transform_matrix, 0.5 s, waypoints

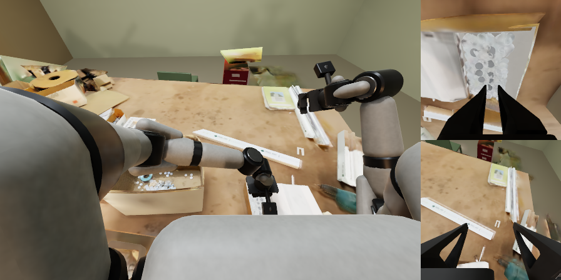R 553 -309 345, 75 -13 -65, 2 -98 21, 89. L 341 -124 65, 3 0 -100, -4 100 0, 22. Base. Camera 62 58 659, 70 0 -72, 0 -100 0
right matrix: 0.661 0.017 0.751 0.553 0.168 -0.978 -0.126 -0.309 0.732 0.209 -0.649 0.345; gripper: 0.089
left matrix: -0.999 -0.037 0.028 0.341 -0.037 0.999 -0.002 -0.124 -0.028 -0.003 -1.000 0.065; gripper: 0.022
base: 0.000 0.000 0.000

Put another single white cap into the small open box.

right matrix: 0.659 0.017 0.752 0.553 0.167 -0.978 -0.124 -0.309 0.733 0.207 -0.648 0.345
left matrix: -1.000 -0.013 0.021 0.354 -0.013 1.000 -0.007 -0.068 -0.021 -0.007 -1.000 0.230; gripper: 0.050
